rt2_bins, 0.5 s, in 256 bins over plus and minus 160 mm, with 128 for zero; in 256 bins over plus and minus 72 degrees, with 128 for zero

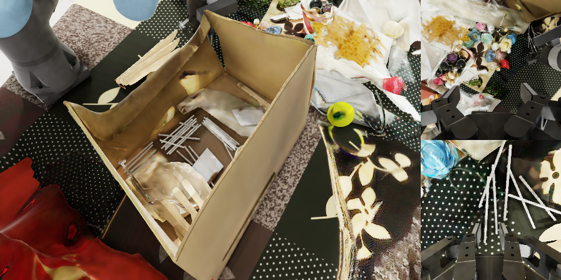R 220 89 21, 0 0 -100, -30 -95 0, 28. L 330 254 330, 2 -2 -100, -66 -75 0, 85. Camera 638 -353 615, -30 34 -89, 75 66 0

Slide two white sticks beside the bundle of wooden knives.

0 128 128 128 128 128 128 180 128 128 128 128 128 128 0
